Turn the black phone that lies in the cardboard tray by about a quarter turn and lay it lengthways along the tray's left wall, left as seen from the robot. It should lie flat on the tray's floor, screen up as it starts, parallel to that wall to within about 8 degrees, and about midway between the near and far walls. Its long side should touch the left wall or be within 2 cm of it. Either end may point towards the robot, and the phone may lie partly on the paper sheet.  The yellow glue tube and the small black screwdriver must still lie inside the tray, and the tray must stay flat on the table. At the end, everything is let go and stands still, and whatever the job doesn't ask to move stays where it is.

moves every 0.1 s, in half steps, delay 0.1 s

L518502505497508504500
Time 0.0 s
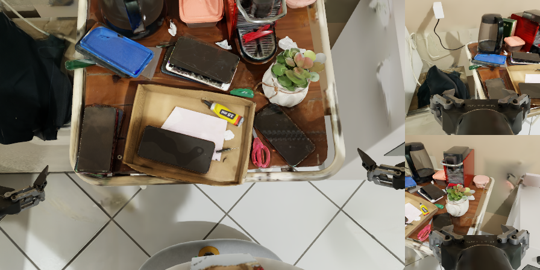C573 R585705310471559576593500536102e593662165 L416701298513557581598503482102e428654149

L535504508495518509500
L565504515493530512500e410472525
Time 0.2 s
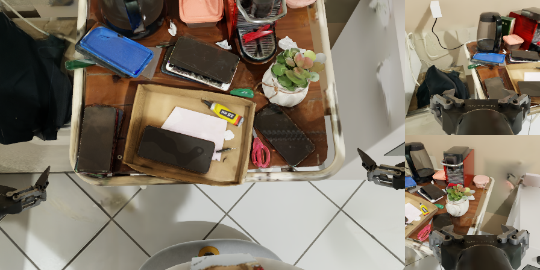C573 R585705310471559576593500536102e593662165 L419702298516559579597506476102e422653150

L582510518488538517500e380466546
L598516520485546520500
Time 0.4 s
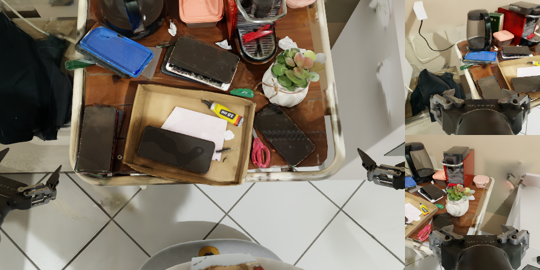C573 R585705310471559576593500536102e593662165 L427703300522564574592510463102e411651155

L603518521486550522500
L604522523487554524500e347466644
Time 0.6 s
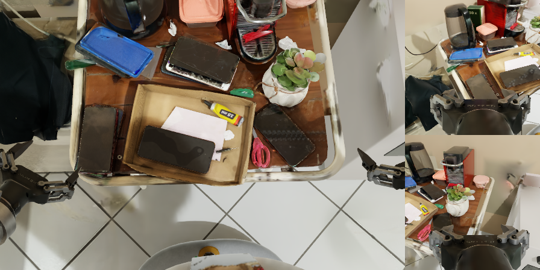C573 R585705310471559576593500536102e593662165 L437705303529570565583515447102e396648166

L602528522487552524500e325402699
L592538520485552525495
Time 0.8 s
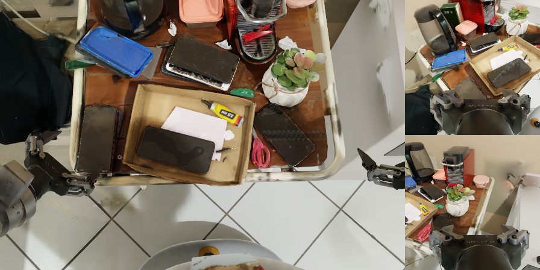C573 R585705310471559576593500536102e593662165 L449707306535575556570518431102e380640186

L585544515483552526495
L568548516488552521495e465458696
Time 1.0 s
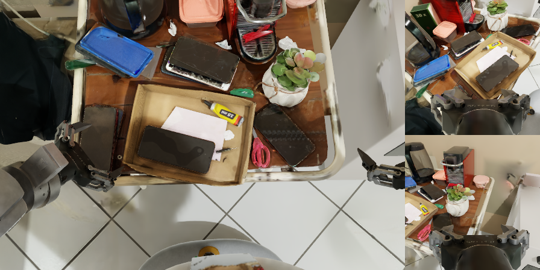C573 R585705310471559576593500536102e593662165 L458710307539579547556520420098e370633205

L545538510490538516500e483460650
L517530507490524520500e487436630
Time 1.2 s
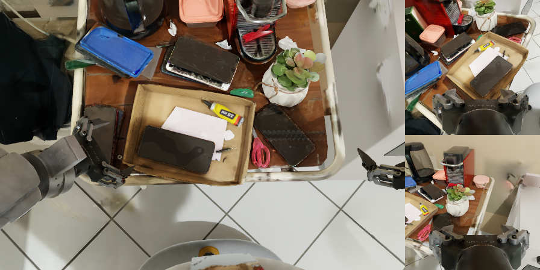C573 R585705310471559576593500536102e593662165 L463712307542580543551519416097e368631214

L530540512485536529500e500412691
L542556518483552539500e532374766
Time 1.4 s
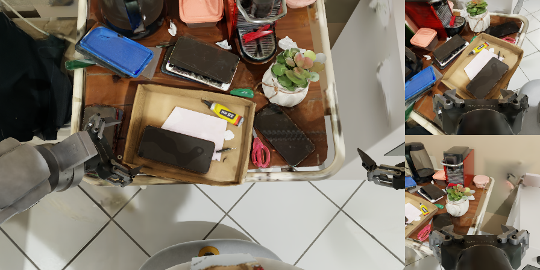C573 R585705310471559576593500536102e593662165 L467713308543581539545518413096e368631222

L551572522480568550500e571352819
L538590528478584561500e608332845
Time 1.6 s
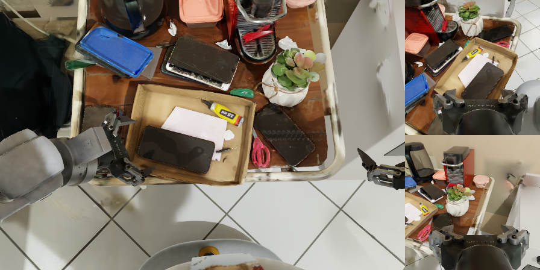C573 R585705310471559576593500536102e593662165 L479714308549581532537514408096e369631236

L514604533478594575500e650310854
L472604544485592580500e673298819
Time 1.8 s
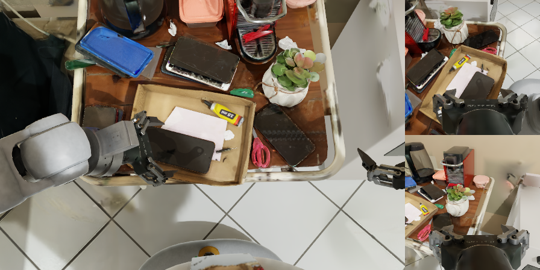C573 R585705310471559576593500536102e593662165 L491719305551585516517509402096e376627257

L439596558491582578500e685310757
L428572568499552558500e650362661
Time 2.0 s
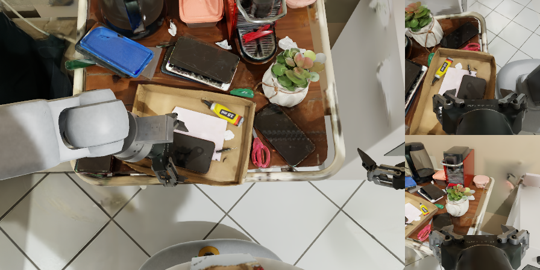C573 R585705310471559576593500536102e593662165 L490730305531595498483503402096e390613280

L466538558505516524500
L495524503498502505500
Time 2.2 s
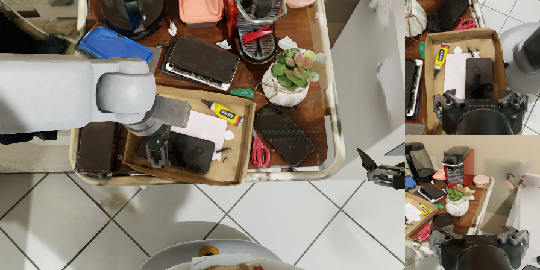C573 R585705310471559576593500536102e593662165 L485733313521598499476504403096e401605291

L502506499
hold
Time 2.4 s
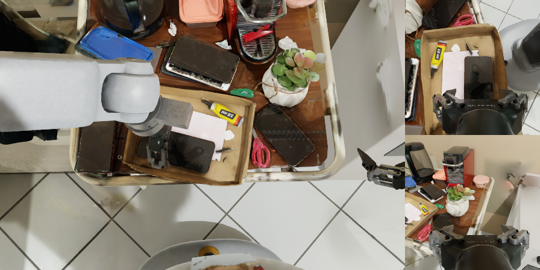C573 R585705310471559576593500536102e593662165 L485734313520598498475504403096e402605292

hold
L500516500500500500492
L503530496500502500492
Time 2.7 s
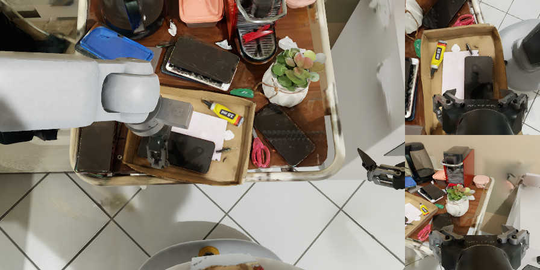C573 R585705310471559576593500536102e593662165 L485735313521598499476504403094e402606292

L504538494498502501495
L505540496e529504519
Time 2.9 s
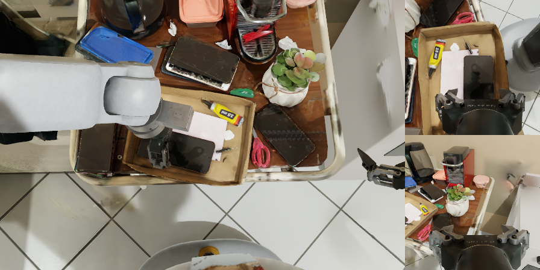C573 R585705310471559576593500536102e593662165 L486739312520598498475503403089e404608293

L502532499e528494517
L496520502
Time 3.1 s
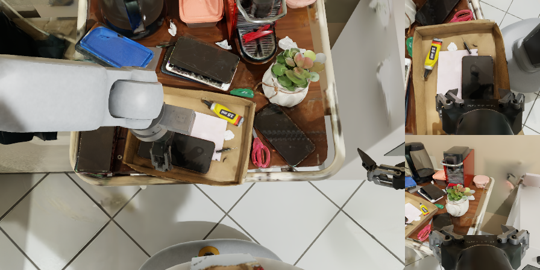C573 R585705310471559576593500536102e593662165 L486742311521598498475503403089e405608295

L497510504
L501508502
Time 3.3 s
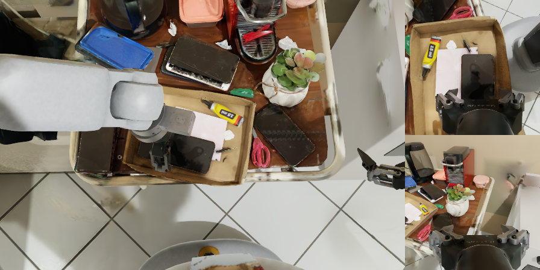C573 R585705310471559576593500536102e593662165 L486743312520598498475503403089e407608295

L502506499500500500471e515484508
L500502500502500499471e515484508
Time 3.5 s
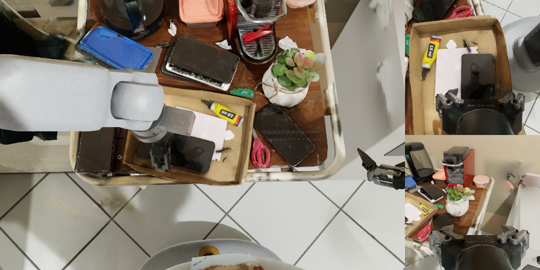C573 R585705310471559576593500536102e593662165 L486744312520598498476503403081e408607296

L498498501502502499480
L499500498500502500486
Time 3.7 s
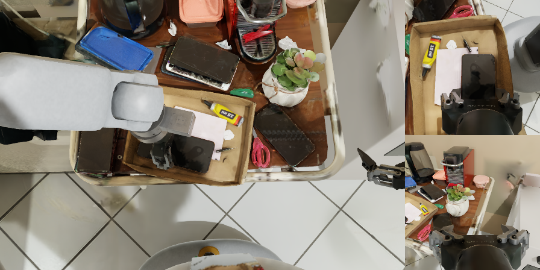C573 R585705310471559576593500536102e593662165 L486744312520598498475504403076e409606297

L500500500500500500486
L502500499500500500486
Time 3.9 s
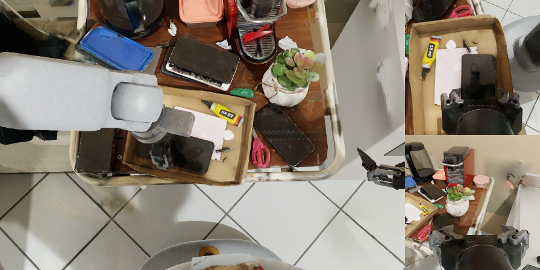C573 R585705310471559576593500536102e593662165 L486744312520598498475503403076e409606296

hold
hold
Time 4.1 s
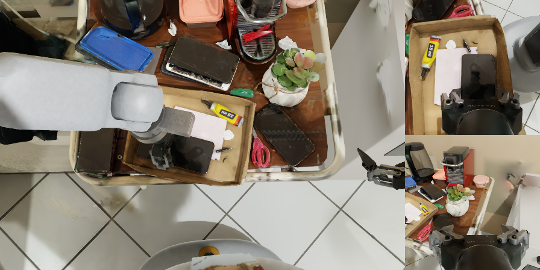C573 R585705310471559576593500536102e593662165 L486744312520598498475503403076e409606297

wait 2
L500490500
L500480500
L500466500500498500490
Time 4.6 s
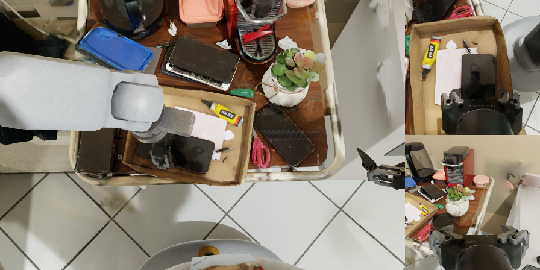C573 R585705310471559576593500536102e593662165 L486743312520598498475504403076e409605296

L500456500e504454494
L501456502499484498490e498456492
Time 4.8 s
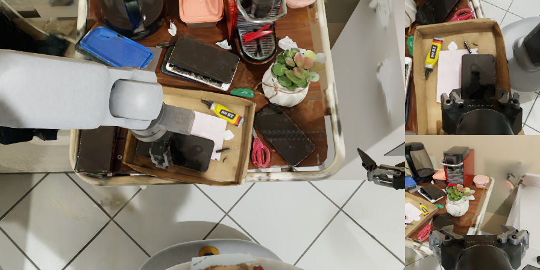C573 R585705310471559576593500536102e593662165 L486739312520598498476503403076e408602296

L499462503500472500490
L490478503497454499490
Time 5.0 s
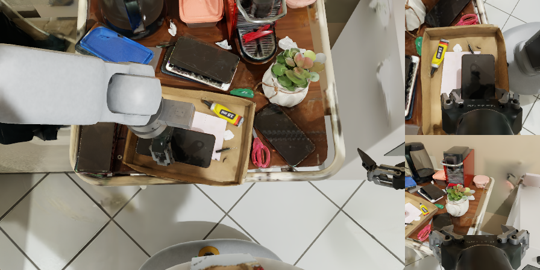C573 R585705310471559576593500536102e593662165 L486735313521598500484503401076e408599295

L494488510498442496490
L486498511497434499490e472518483
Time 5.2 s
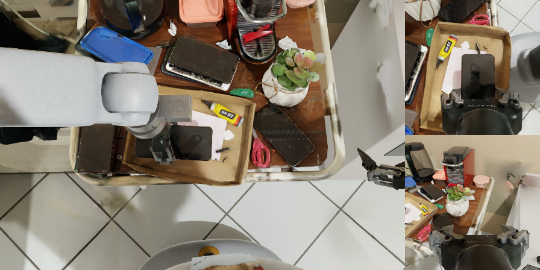C573 R585705310471559576593500536102e593662165 L484733314521598505509503400076e403601292

L488498512496432497490e489500492
L481498520497434499490
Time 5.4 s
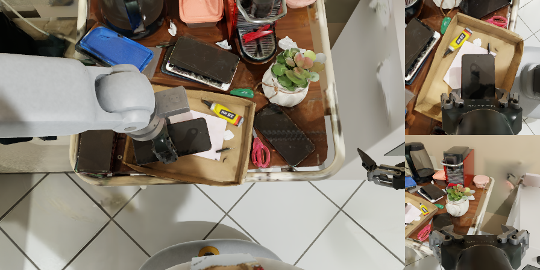C573 R585705310471559576593500536102e593662165 L484733315520598507529501404076e401602290

L477500522497432499490
L481500520497432499490
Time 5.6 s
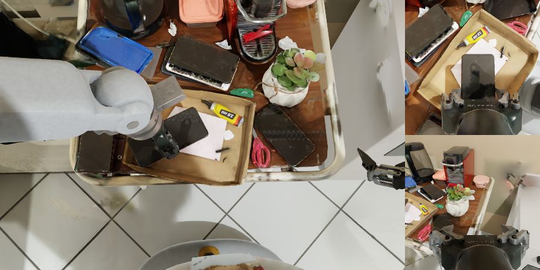C573 R585705310471559576593500536102e593662165 L480733318517598512558500418076e398605289

L484500521499432498490e496502497
L482502522499432498490e503498501
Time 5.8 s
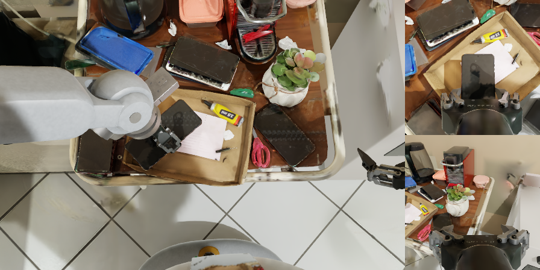C573 R585705310471559576593500536102e593662165 L479733320515598515577498436076e397606288

L479504521499432498490
L484508519499440498490
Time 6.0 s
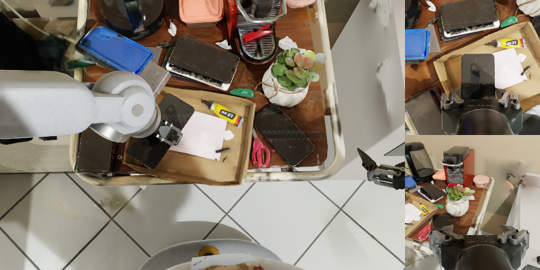C573 R585705310471559576593500536102e593662165 L477733322511598518591498458076e397607288

L485510516499450498490
L492508515499466498490
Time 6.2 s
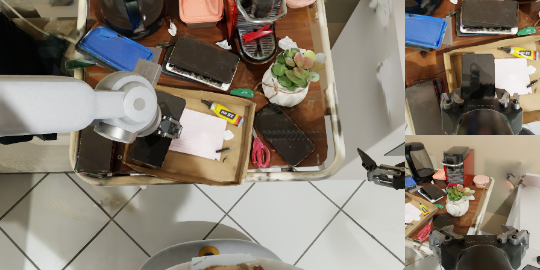C573 R585705310471559576593500536102e593662165 L475734323508598519596497472076e397608288

L494508510499478498490
L495504509500490500490
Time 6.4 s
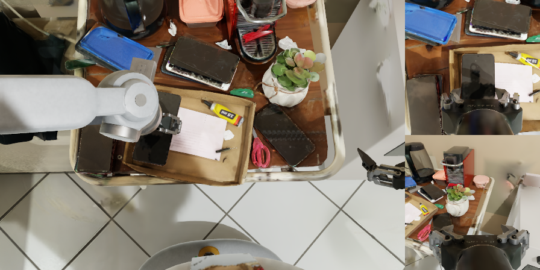C573 R585705310471559576593500536102e593662165 L475735324507598519598497483076e397610288

hold
Le496508497
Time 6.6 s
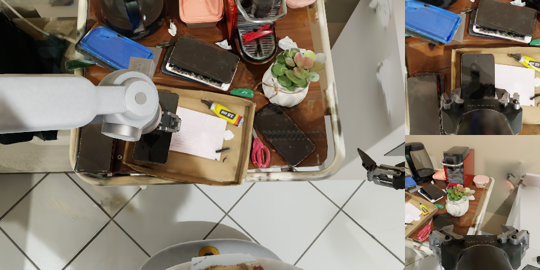C573 R585705310471559576593500536102e593662165 L474736324506598519599497485076e397610288

Le496508497
hold
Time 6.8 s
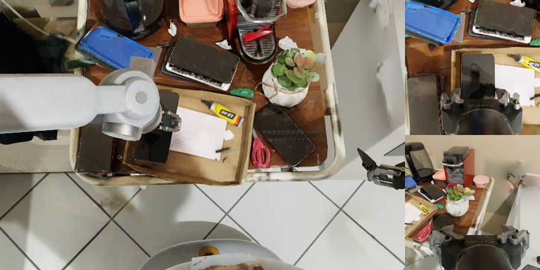C573 R585705310471559576593500536102e593662165 L474735324506598519599497485076e397611288

hold
hold
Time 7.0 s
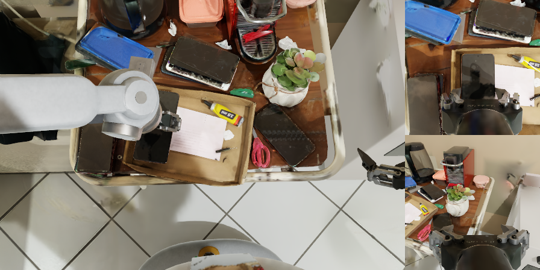C573 R585705310471559576593500536102e593662165 L474736324506598519599497485076e397611288

L499510503
L497522504
L498532501
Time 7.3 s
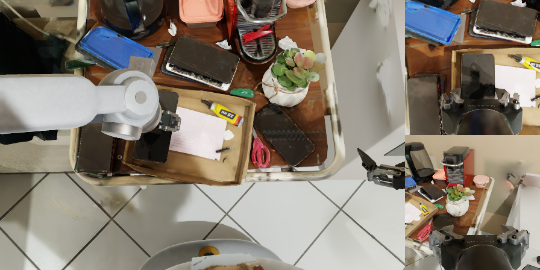C573 R585705310471559576593500536102e593662165 L474737325506598519599497485076e397612288

L500536500
L500530500
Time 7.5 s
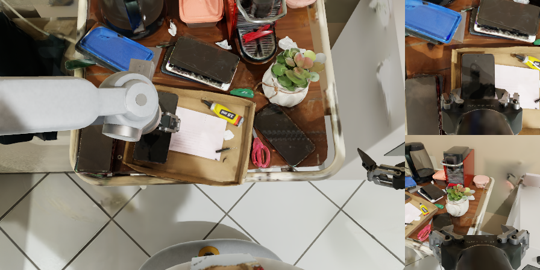C573 R585705310471559576593500536102e593662165 L474741325506598519599497485076e397614289

L500524500
L503514501e499518498
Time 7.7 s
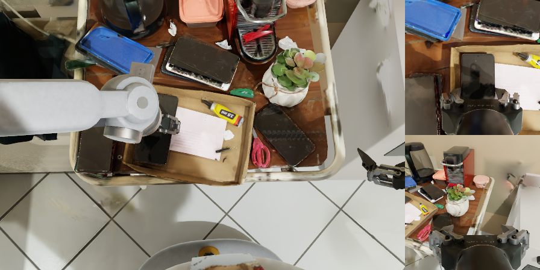C573 R585705310471559576593500536102e593662165 L473743325506598519599497485076e398616289

L504510498e499516498
hold
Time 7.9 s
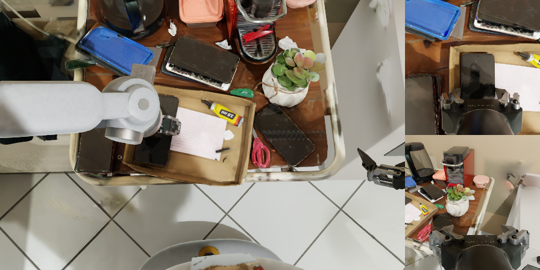C573 R585705310471559576593500536102e593662165 L474744325506598519599497485076e398617289

hold
hold
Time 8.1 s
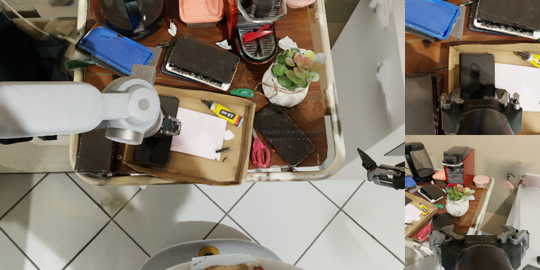C573 R585705310471559576593500536102e593662165 L474744325506598519599497485076e398617289

hold
L500500500500498500514
L500500500500498500508
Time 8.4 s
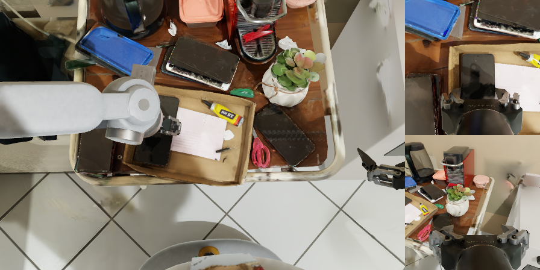C573 R585705310471559576593500536102e593662165 L474744325506598519599497485077e398617289

L500500500500500500505
hold
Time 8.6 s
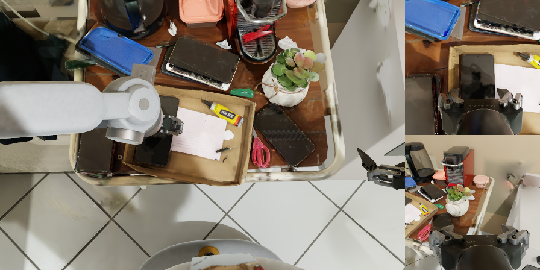C573 R585705310471559576593500536102e593662165 L474744325506598519599497486084e398617289

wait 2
L499484498
L499468498
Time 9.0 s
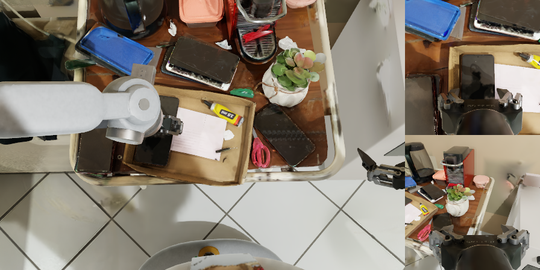C573 R585705310471559576593500536102e593662165 L474744325506598519599497486083e397616289

L501438502502500499506
L503418501502500499506
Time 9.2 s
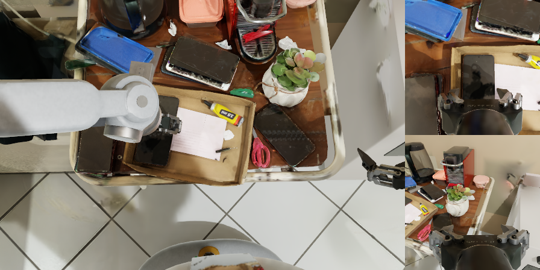C573 R585705310471559576593500536102e593662165 L473738325506598519599497486084e396614288

L503408483502500499517
L501410464500502500514e460482459
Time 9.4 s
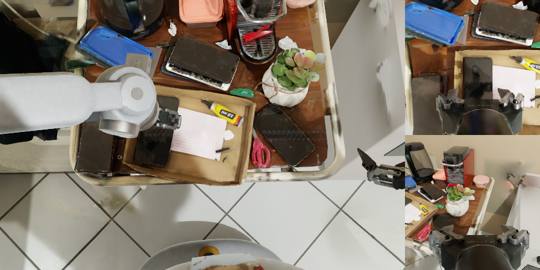C573 R585705310471559576593500536102e593662165 L473729324505598520599497487092e393610285

L502434457499502498509e462498463
L504456462
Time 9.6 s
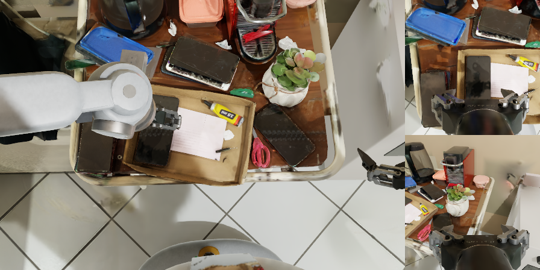C573 R585705310471559576593500536102e593662165 L472722320506598519599497487101e390609281

L502478477
L504490494
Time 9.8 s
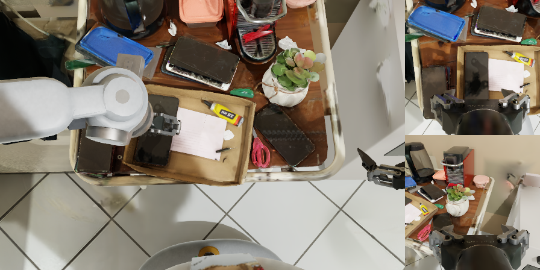C573 R585705310471559576593500536102e593662165 L472719317506598519599496486101e388608280

hold
hold
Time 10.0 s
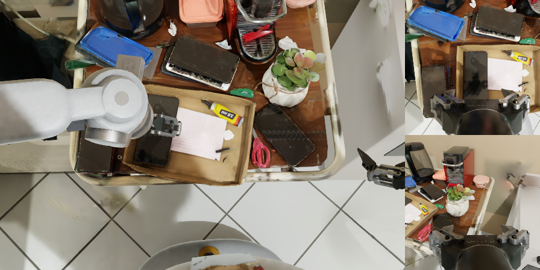C573 R585705310471559576593500536102e593662165 L473719317506598519599496486101e388608279

hold
hold
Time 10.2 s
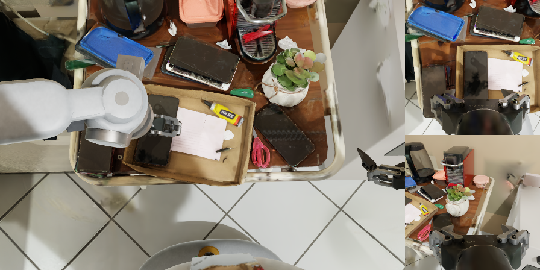C573 R585705310471559576593500536102e593662165 L473719317506598519599496486101e388608279

hold
hold
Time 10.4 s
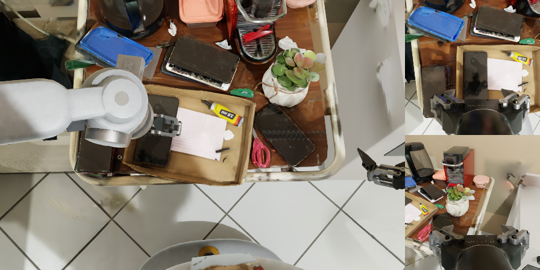C573 R585705310471559576593500536102e593662165 L473719317506598519599496486101e388608279

hold
hold
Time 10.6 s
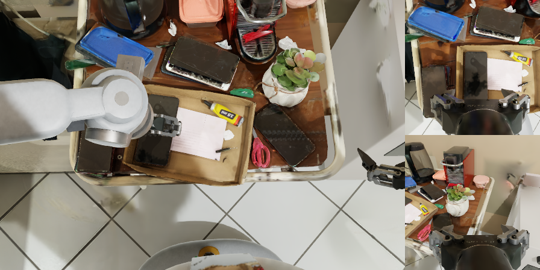C573 R585705310471559576593500536102e593662165 L473719317506598519599496486101e388608279

hold
hold
